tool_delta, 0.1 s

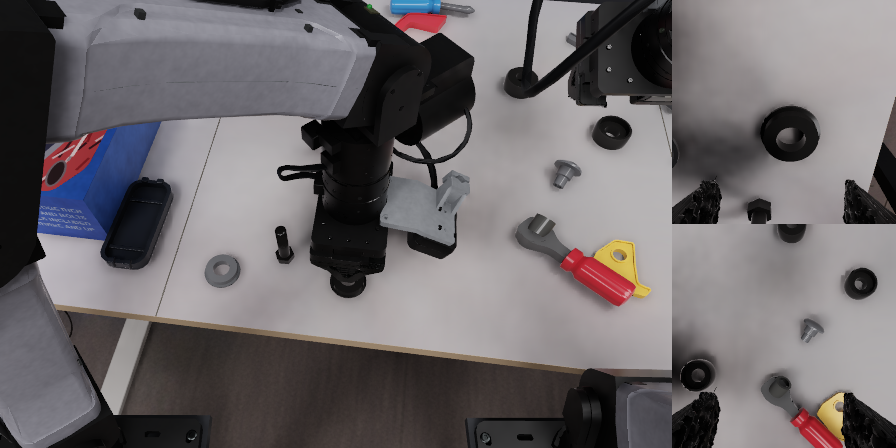R 235 334 350, 2 86 51, 100 -1 -4, 61. L 10 491 278, -3 100 -2, -12 -2 -99, 60. Camera 555, -1 85 53, 100 1 0

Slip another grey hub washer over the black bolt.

R500500500500500500501 L500505498502503501501
